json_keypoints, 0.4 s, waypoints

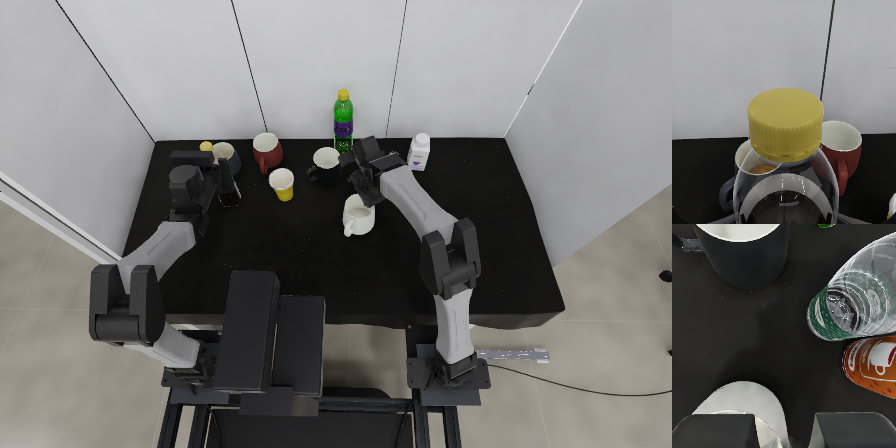R 434 -127 76, 40 13 -91, 48 -87 9, 7. L 493 295 149, 97 -2 -25, -2 -100 0, 58. Camera -95 -45 934, 48 2 -88, 1 -100 -2
{"right": {"points": [386.9, -142.0, 185.2, 427.7, -114.6, 74.9, 440.9, -138.5, 77.3]}, "left": {"points": [377.4, 297.5, 179.1, 492.7, 256.1, 148.8, 494.3, 334.3, 148.7]}}

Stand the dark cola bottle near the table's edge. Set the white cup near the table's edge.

{"right": {"points": [382.0, -144.9, 205.2, 429.6, -117.6, 98.1, 439.2, -135.1, 99.7]}, "left": {"points": [378.8, 297.5, 190.8, 495.6, 276.7, 164.6, 496.3, 313.8, 164.6]}}
